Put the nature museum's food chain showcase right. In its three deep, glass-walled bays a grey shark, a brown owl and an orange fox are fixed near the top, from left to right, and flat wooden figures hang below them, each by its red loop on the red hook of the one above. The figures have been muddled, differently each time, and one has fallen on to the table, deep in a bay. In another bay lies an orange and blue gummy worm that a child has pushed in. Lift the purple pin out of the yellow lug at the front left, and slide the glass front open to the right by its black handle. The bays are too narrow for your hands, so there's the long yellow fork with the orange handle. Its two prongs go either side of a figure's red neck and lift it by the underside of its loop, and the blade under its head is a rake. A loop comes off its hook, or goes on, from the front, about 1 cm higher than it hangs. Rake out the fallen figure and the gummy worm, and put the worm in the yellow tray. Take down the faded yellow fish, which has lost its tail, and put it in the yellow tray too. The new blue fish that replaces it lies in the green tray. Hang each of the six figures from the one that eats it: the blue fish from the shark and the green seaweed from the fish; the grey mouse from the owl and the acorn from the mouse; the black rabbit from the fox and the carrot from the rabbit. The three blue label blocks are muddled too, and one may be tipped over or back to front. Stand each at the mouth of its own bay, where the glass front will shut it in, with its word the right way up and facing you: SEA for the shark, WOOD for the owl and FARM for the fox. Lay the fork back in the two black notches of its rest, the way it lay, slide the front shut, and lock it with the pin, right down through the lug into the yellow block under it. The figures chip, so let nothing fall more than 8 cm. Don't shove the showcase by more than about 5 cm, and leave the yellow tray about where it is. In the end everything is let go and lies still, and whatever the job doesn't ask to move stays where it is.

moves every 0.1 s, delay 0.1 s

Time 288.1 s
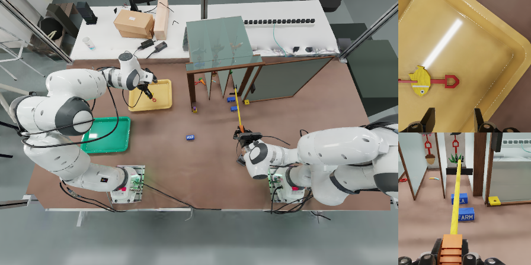C572 R561731333492547588600503507022e624597264 L403740395500600500565500424047e382609298

R490509518497499497490
R490509517498499496490
R490509517498498496490
R491509515498498496490
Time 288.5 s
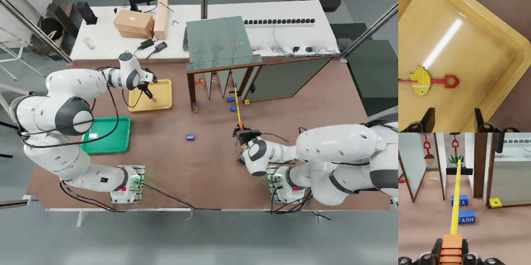C572 R560731336492547588600503507022e622597265 L403740395500600500565500424047e382609298

R491509512498498496490
R492509510498499497490
R492508508498499497490
R492508508498498497490
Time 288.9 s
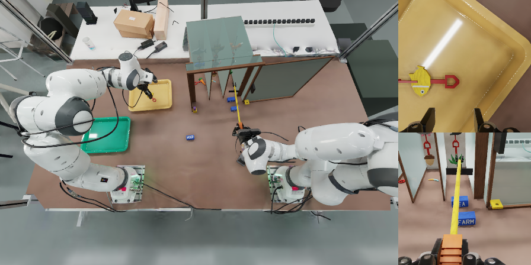C572 R560732338492547588600503507022e621597265 L403740395500600500565500424047e382609298

R492508508498498497490
R493508508498499497490
R496506506
R497504503
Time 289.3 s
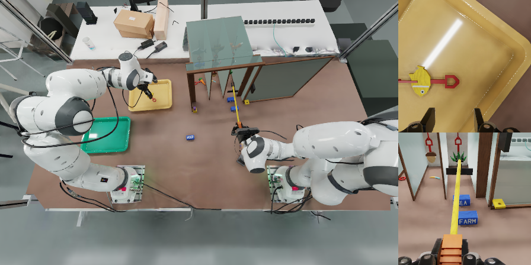C572 R558733339492549587600501508022e620598266 L403740395500600500565500424047e382609298

hold
hold
R501498498
R501497498
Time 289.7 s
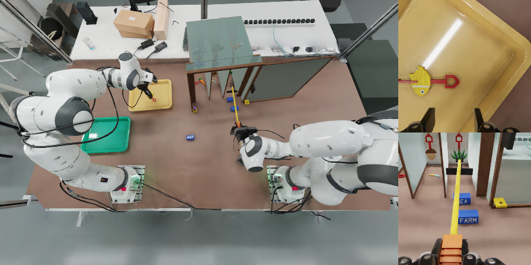C572 R557734340493549587600500508022e617598267 L403740395500600500565500424047e382609298

R501497498
R501497500
R500497502
R500497505
R500497508
R500497508
R500498510
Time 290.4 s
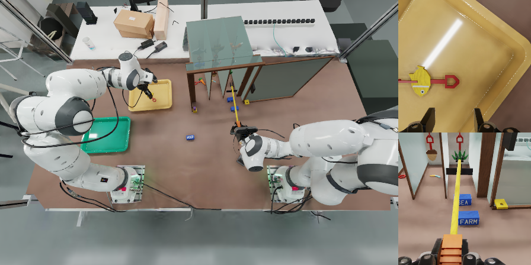C572 R557734341493549587600500509022e617598267 L403740395500600500565500424047e382609298

R499498510
R499499509
R499500510
R498501510
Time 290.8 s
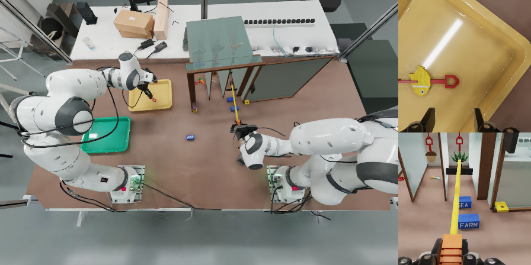C572 R557733344492549587600500508022e618598268 L403740395500600500565500424047e382609298

R498501510
R498502510
R498503511
R498504510
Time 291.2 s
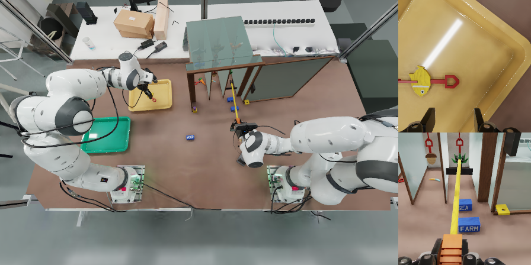C572 R557733346492549587600501509022e618598268 L403740395500600500565500424047e382609298

R498504511
R498504511
R498504510
R498504511
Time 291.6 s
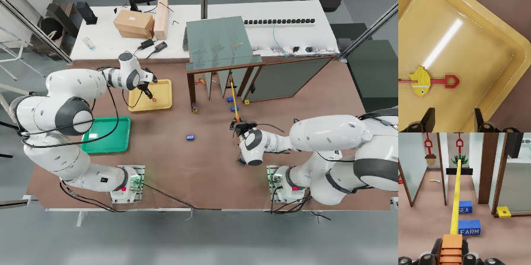C572 R557733349492549587600501508022e617599269 L403740395500600500565500424047e382609298

R499504511
R499504510
R499504511
R499503511
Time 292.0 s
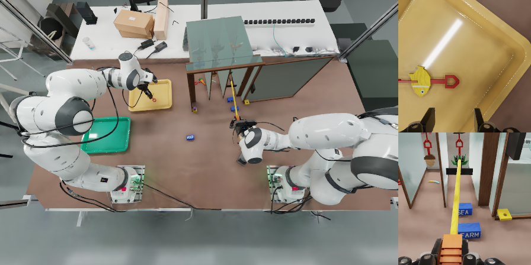C572 R557733351492549587600501508022e617599270 L403740395500600500565500424047e382609298

R499503510500499500490
R500504511
R500504511
R500504510
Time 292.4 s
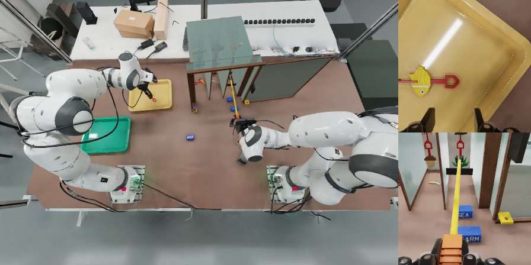C572 R557733353491549587600500510022e616599271 L403740395500600500565500424047e382609298

R499504510
R499504510
R499504510
R499504510500500500490
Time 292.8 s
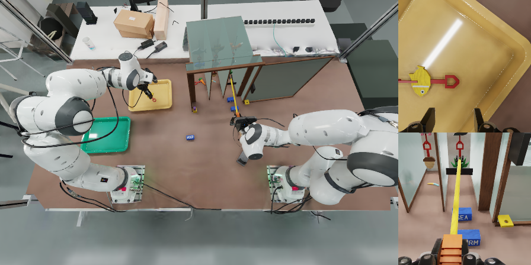C572 R557733356491549587599500510022e616599271 L403740395500600500565500424047e382609298

R499504511
R499504510
R499504510499500501490
R499504511
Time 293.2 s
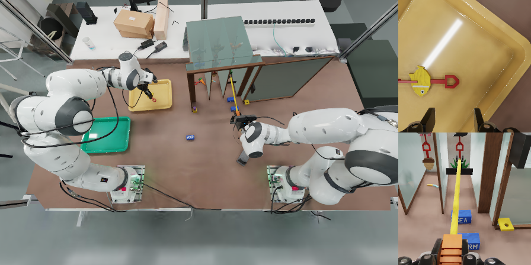C572 R557733358491549587599499511022e616600272 L403740395500600500565500424047e382609298

R499504510
R500504510
R499504510500500501490
R499505510
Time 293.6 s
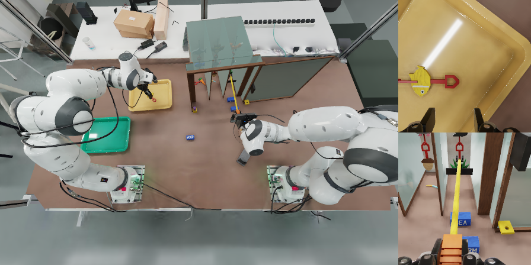C572 R558732361491549587599499511022e615600273 L403740395500600500565500424047e382609298

R499505510
R499505511499500501490
R498505510
R498504510
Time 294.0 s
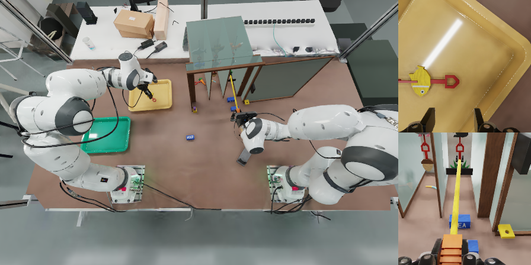C572 R558733364490549587599498512022e615600274 L403740395500600500565500424047e382609298

R498504511
R498504510
R498504507
R498504505
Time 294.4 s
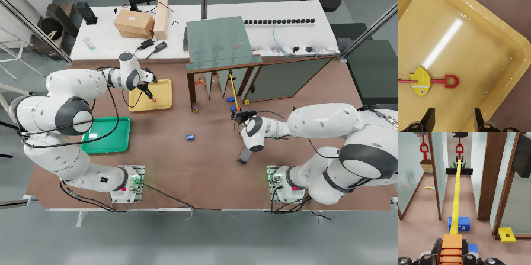C572 R559733366490549587599498512022e614600275 L403740395500600500565500424047e382609298

R498504503
R497504502
R497504502
R498504502
R498504502
R498503501
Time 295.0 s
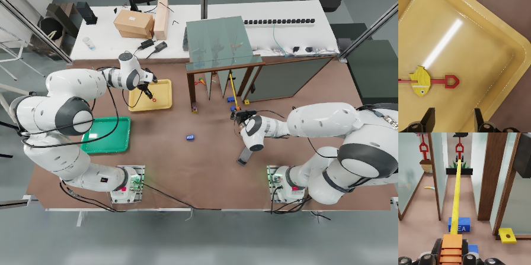C572 R558733366490549586599498512022e614601275 L403740395500600500565500424047e382609298

R499502501
hold
hold
hold
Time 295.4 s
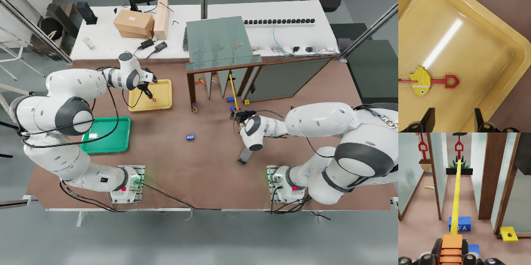C572 R558734367490549586599500512022e613601276 L403740395500600500565500424047e382609298

hold
R500499501500499501490
R499499503
R499499505
R499498507
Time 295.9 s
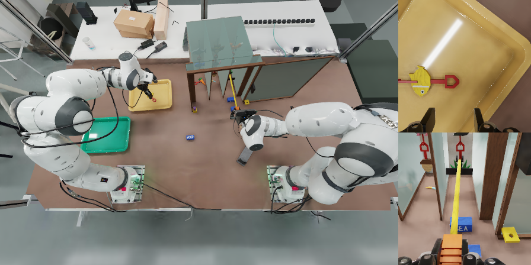C572 R558734367489549586599500513022e613601276 L403740395500600500565500424047e382609298

R499499508
R499500509
R500501508
R500502508
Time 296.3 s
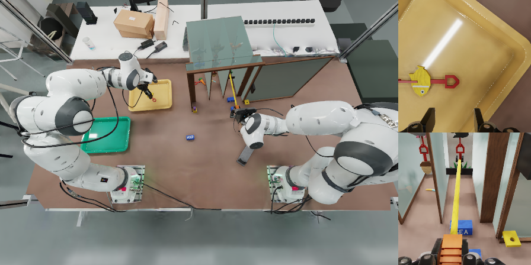C572 R557733370489549586599501513022e613601276 L403740395500600500565500424047e382609298

R500502509
R499502507
R499502505
R499501503
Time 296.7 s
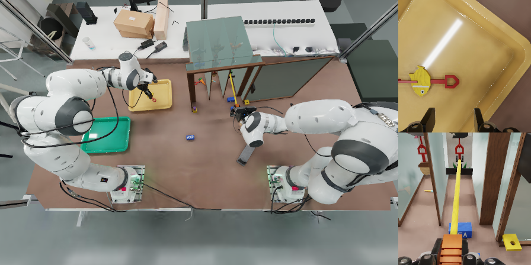C572 R558733372489549586599501513022e612602277 L403740395500600500565500424047e382609298

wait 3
R500499500
R499497500501500500490
R499493500501501501490
R499489500501501502490
R499486500502501503490
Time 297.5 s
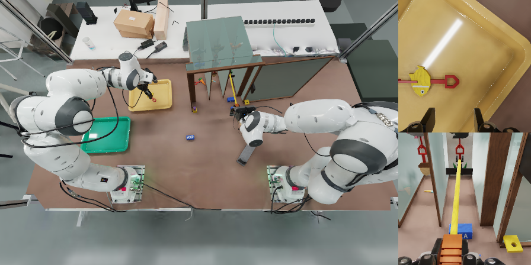C572 R557733372489549586599501513022e611602277 L403740395500600500565500424047e382609298

R500483499502501503490
R501484498502501503490
R501485498
R502486497
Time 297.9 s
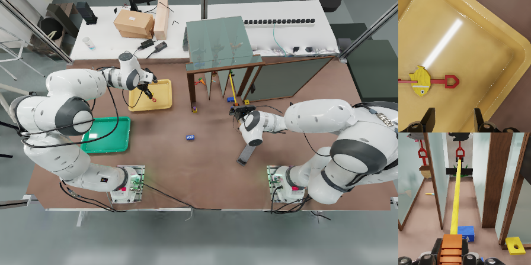C572 R556732373488549587599502512022e612602277 L403740395500600500565500424047e382609298

R502487497
R503487497
R503487497
R503488496
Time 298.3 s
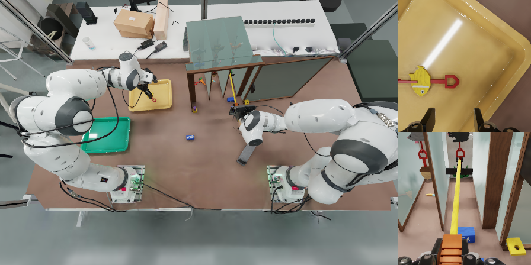C572 R556731373488548587599503512022e612602277 L403740395500600500565500424047e382609298

R504491496
R505495495
R505498496
R503500497
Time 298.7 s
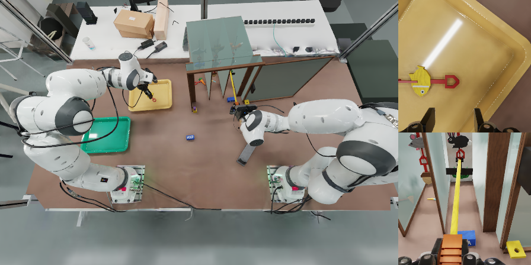C572 R556729373488547587599505511022e614601276 L403740395500600500565500424047e382609298

hold
hold
R498501501
R498501501
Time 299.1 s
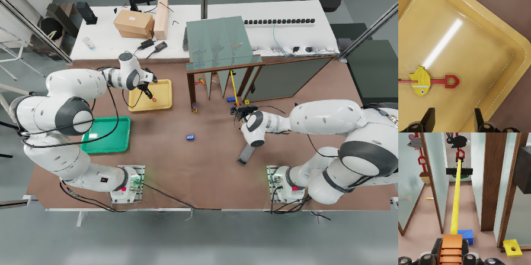C572 R557729372488547587599504511022e615600276 L403740395500600500565500424047e382609298

R498501501
R498501501
R499501501
R499501502
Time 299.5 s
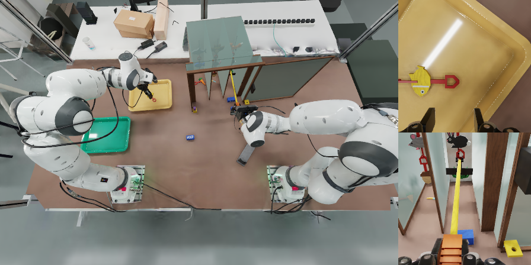C572 R557728372488547587599504512022e615600275 L403740395500600500565500424047e382609298

R499501502
R499501502
R499502500
R499502498499500499490
R500502494
R501501491498499500490
R503501487
R505500484
R507498479
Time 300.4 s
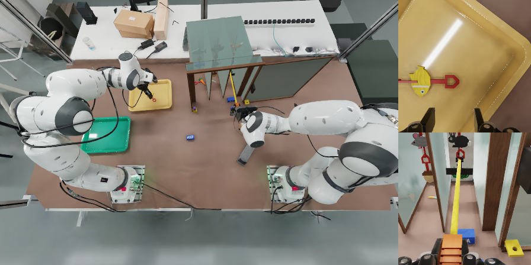C572 R556729371487547587599503513022e616600275 L403740395500600500565500424047e382609298

R509496475498500501490
R511494468
R514492463499501499490
R515491459499501498490
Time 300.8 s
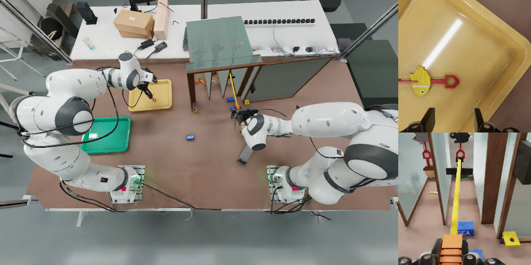C572 R558729366487549586599503513022e618599273 L403740395500600500565500424047e382609298

R514491456500501497490
R512491455
R510492454501502499490
R508493453
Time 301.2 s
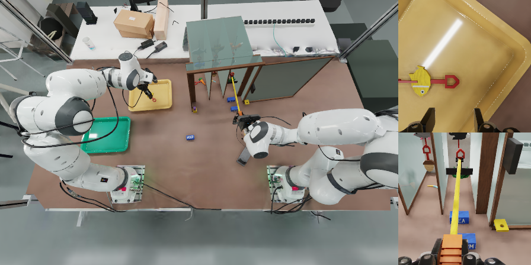C572 R561729353490550586599500512022e624597269 L403740395500600500565500424047e382609298

R507494453
R506494454500501501490
R506494455500502501490
R506493456
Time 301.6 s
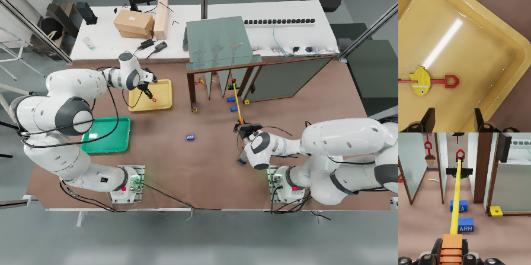C572 R561729340492550586600499510022e628596265 L403740395500600500565500424047e382609298

R505492456
R493492459
R481493463
R474493470
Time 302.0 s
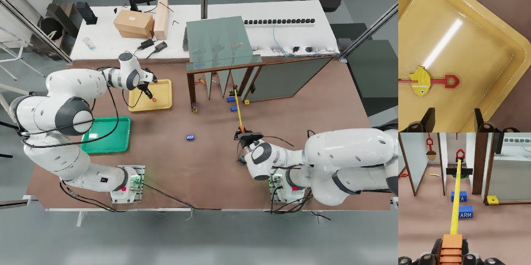C572 R561728329493550586600500509022e630596262 L403740395500600500565500424047e382609298

R466494474501499501490
R459497478
R454500479501499500490
R462505484
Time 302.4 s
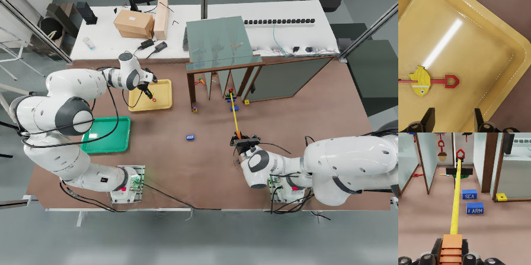C572 R552725320490549586599501510022e628596260 L403740395500600500565500424047e382609298

R461508483500499498490
R459510482
R454508479500499499490
R461507483
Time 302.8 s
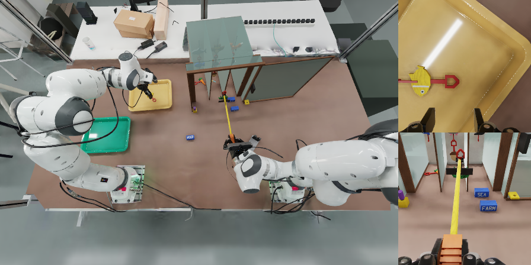C572 R540725314489550586599501512022e620597259 L403740395500600500565500424047e382609298

R460508482
R459509481
R455508479500500499490
R462508482
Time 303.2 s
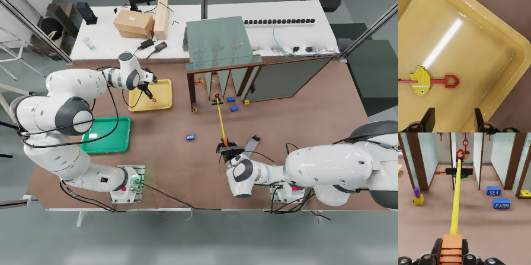C572 R530725309487549586599501514022e613599258 L403740395500600500565500424047e382609298

R460509482
R458509482500500499490
R457509482
R463509497
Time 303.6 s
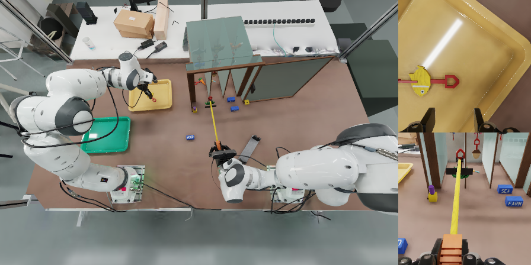C572 R519725304486549586599501515022e606601258 L403740395500600500565500424047e382609298

R471510512
R480510526
R486509533
R487508532
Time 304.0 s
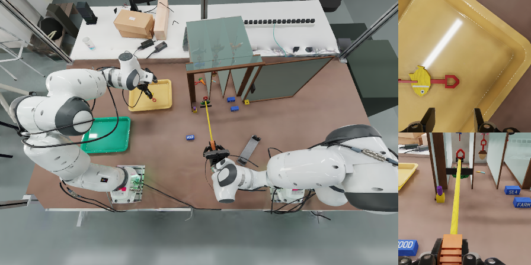C572 R514725307488549586599500514022e602603258 L403740395500600500565500424047e382609298

R487508522
R486508518500497500490
R486509514500496501490
R486509514500496501490
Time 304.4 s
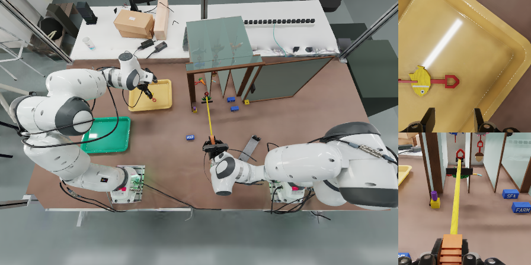C572 R514725314490549586599499512022e601604260 L403740395500600500565500424047e382609298

R486509514500497501490
R487509514
R486509513500497501490e489506511
R486509513500497501490e489506511
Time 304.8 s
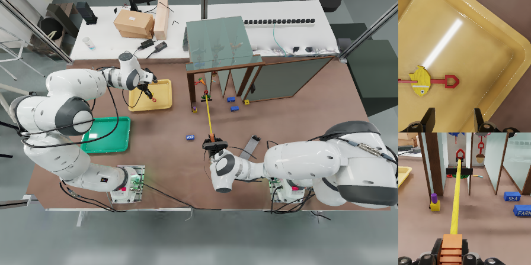C572 R513725318489549587599499512022e600604261 L403740395500600500565500424047e382609298

R486510512499497501490
R487509508499497501490
R486509504499497501490
R487509501500496500490
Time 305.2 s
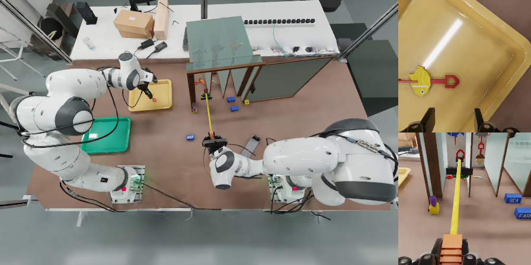C572 R513725321490549587599500512022e600604263 L403740395500600500565500424047e382609298

R487509500500496500490
R487509500500497501490
R487509501500497501490
R489508501
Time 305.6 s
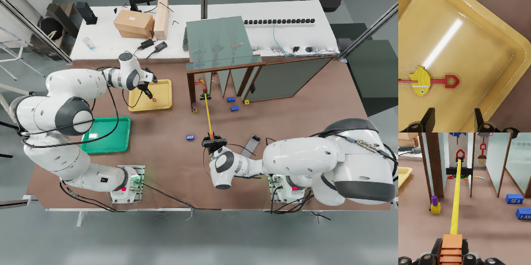C572 R512725320489549586599499514022e600604263 L403740395500600500565500424047e382609298

R493507501
R496504500
hold
hold
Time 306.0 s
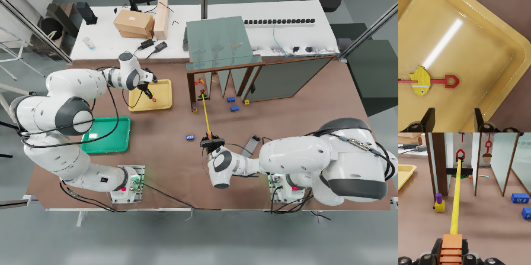C572 R509728321487549586599499515022e597606264 L403740395500600500565500424047e382609298

R501498499
R502498500
R502498500
R502498500
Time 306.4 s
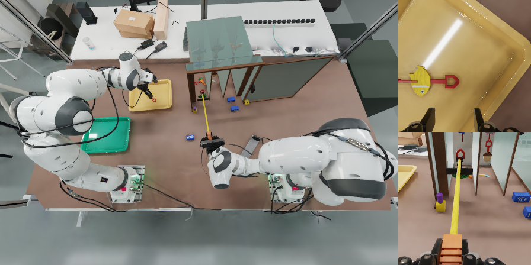C572 R509728320487549586599500515022e597606264 L403740395500600500565500424047e382609298

R502498502
R501498505
R501498507
R500498510
R500498509
R499499510
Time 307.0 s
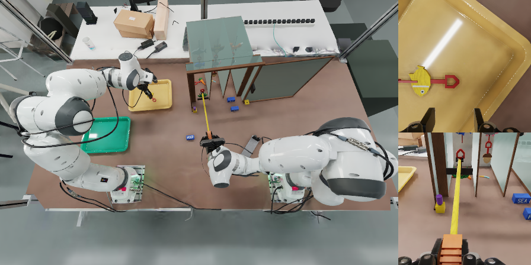C572 R509727322487549586599500515022e597606264 L403740395500600500565500424047e382609298

R499499510
R498499510
R498500510
R498500511
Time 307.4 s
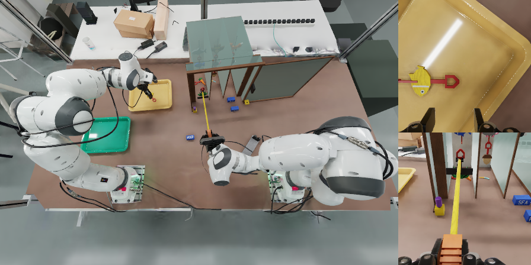C572 R509727325487549586599501515022e597606265 L403740395500600500565500424047e382609298

R498501510
R497501511
R497501511
R497502510
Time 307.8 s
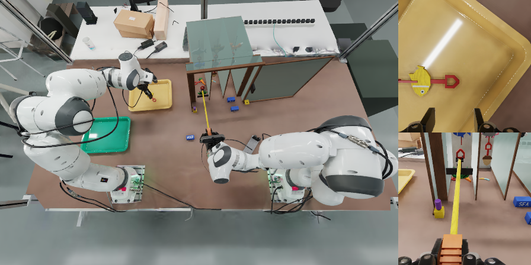C572 R509726327487549586599501515022e597606266 L403740395500600500565500424047e382609298

R497502511
R496503511
R496503511
R496503511
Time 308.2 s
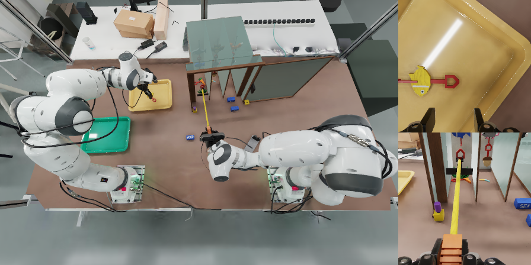C572 R509726329486549586599502515022e597606266 L403740395500600500565500424047e382609298

R496504512
R496504511
R496504511
R495504512
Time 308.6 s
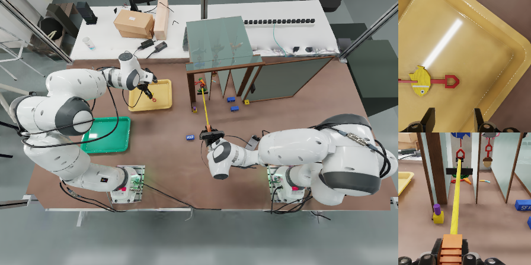C572 R508726332486548586599502514022e597606267 L403740395500600500565500424047e382609298

R495503511
R495503512
R496503512499498498490
R496503511499498497490
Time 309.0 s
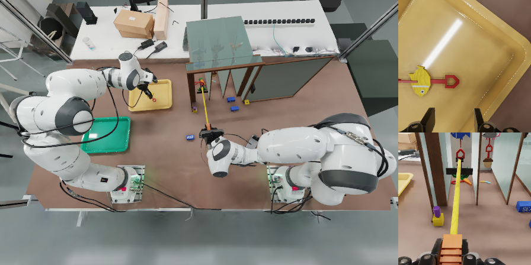C572 R508726334486549586599503515022e597606268 L403740395500600500565500424047e382609298

R497503512499498497490
R496503512500499497490
R496503511500499497490
R496503511500499497490
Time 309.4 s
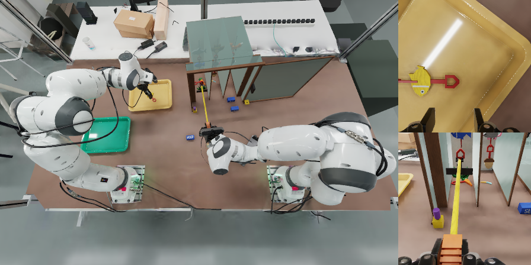C572 R508726337486549586599503515022e597607269 L403740395500600500565500424047e382609298

R495503512500499497490
R496503512500499497490
R496503512500499497490
R496503513500498497490
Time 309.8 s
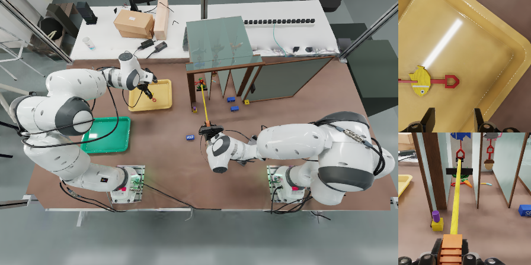C572 R507726339486549586599503514022e596607270 L403740395500600500565500424047e382609298

R495503512500498497490
R496503512499499497490
R496503512499499497490
R496503511500499497490
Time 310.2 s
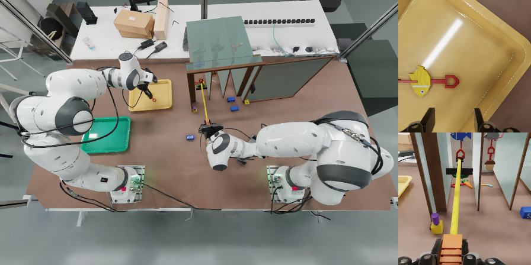C572 R507726342486549586599503515022e596607270 L403740395500600500565500424047e382609298

R496503512500499497490
R496503512500499497490
R496503512500499497490
R496503512500499497490
